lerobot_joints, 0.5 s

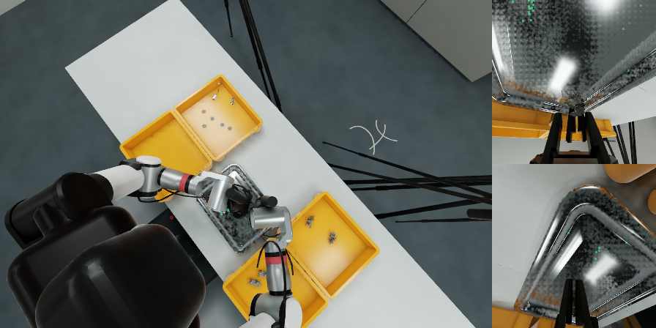R joints -58 -33 51 -83 -54 77 26, 317 -65 56, 0 0 -100, -86 -51 0, 3. L joints -41 19 -40 -97 27 72 -83, 296 -34 79, 10 -19 -98, 86 50 -1, 28. Camera 301 -21 1019, 12 14 -98, 78 -63 0
{"right_j1.pos": -57.6, "right_j2.pos": -32.7, "right_j3.pos": 50.8, "right_j4.pos": -83.4, "right_j5.pos": -54.0, "right_j6.pos": 76.9, "right_j7.pos": 26.2, "right_grip.pos": 6, "left_j1.pos": -41.2, "left_j2.pos": 18.5, "left_j3.pos": -40.2, "left_j4.pos": -96.7, "left_j5.pos": 27.2, "left_j6.pos": 72.4, "left_j7.pos": -83.2, "left_grip.pos": 57}

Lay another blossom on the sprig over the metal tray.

{"right_j1.pos": -57.6, "right_j2.pos": -32.7, "right_j3.pos": 50.8, "right_j4.pos": -83.4, "right_j5.pos": -54.0, "right_j6.pos": 76.9, "right_j7.pos": 26.2, "right_grip.pos": 0, "left_j1.pos": -41.2, "left_j2.pos": 20.6, "left_j3.pos": -39.8, "left_j4.pos": -102.1, "left_j5.pos": 28.1, "left_j6.pos": 76.0, "left_j7.pos": -85.1, "left_grip.pos": 52}
